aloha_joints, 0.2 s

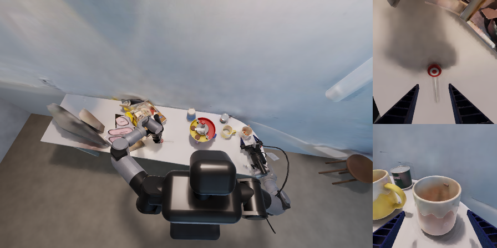R joints 4 -46 16 -69 -13 -32 -60, 420 -411 70, 96 20 -17, 21 -98 0, 102. L joints -65 63 -75 -83 85 65 -30, 397 281 61, 0 1 -100, 99 -10 0, 51. Camera -1 53 1270, 40 2 -92, 2 -100 -1
[-1.134, 1.107, -1.312, -1.443, 1.490, 1.126, -0.526, 0.49, 0.068, -0.804, 0.285, -1.205, -0.235, -0.561, -1.043, 0.99]

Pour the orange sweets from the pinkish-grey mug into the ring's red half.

[-1.133, 1.106, -1.312, -1.443, 1.489, 1.126, -0.526, 0.50, -0.069, -0.811, 0.361, -1.061, -0.211, -0.605, -0.994, 1.00]
